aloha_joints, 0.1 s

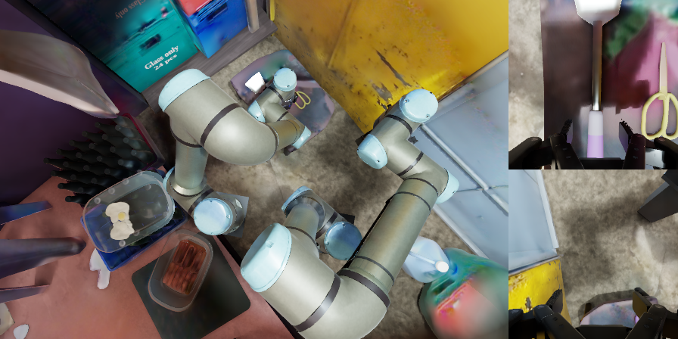R joints 58 -107 131 -115 -90 -69, 352 -269 462, 0 0 -100, -62 79 -1, 85. L joints 57 -60 124 -154 -90 -261, 474 51 231, 0 0 -100, 75 -66 0, 61. Camera 86 10 1391, 10 10 -99, 17 -98 -9
[0.986, -1.049, 2.161, -2.679, -1.576, -4.563, 0.70, 1.013, -1.872, 2.293, -2.009, -1.575, -1.212, 0.98]

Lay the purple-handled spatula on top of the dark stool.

[0.989, -1.091, 2.157, -2.634, -1.576, -4.560, 0.70, 1.013, -1.872, 2.293, -2.009, -1.575, -1.212, 0.98]
